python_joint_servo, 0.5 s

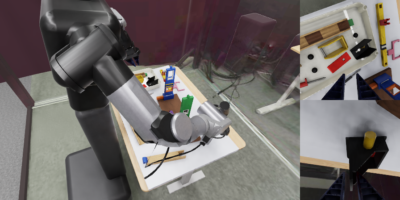R joints -35 -38 33 -62 -55 37 79, 509 -252 56, 45 19 -87, -39 92 0, 21. L joints -10 87 -46 -141 27 59 -56, 258 290 172, 38 2 -92, 87 -34 35, 21. Camera -19 -605 821, 26 64 -72, 92 -38 0
right.servo_j([-0.604, -0.664, 0.573, -1.083, -0.954, 0.653, 1.380])
right.gripper.move(0.021)
left.servo_j([-0.180, 1.514, -0.799, -2.464, 0.474, 1.025, -0.981])
left.gripper.move(0.021)

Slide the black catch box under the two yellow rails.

right.servo_j([-0.600, -0.669, 0.573, -1.104, -0.935, 0.658, 1.402])
right.gripper.move(0.000)
left.gripper.move(0.020)
